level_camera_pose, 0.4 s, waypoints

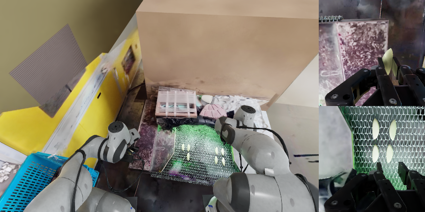R 416 961 429, -1 100 -8, -98 0 18, 32. L -211 940 369, 0 100 4, -98 0 18, 19. Camera 1129, -2 79 62, 100 3 0
R604740357499600492402500518032 L447735342500600504402500518019

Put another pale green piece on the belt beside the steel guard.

R604740357498600492402500518031 L463741344501600506402500518000
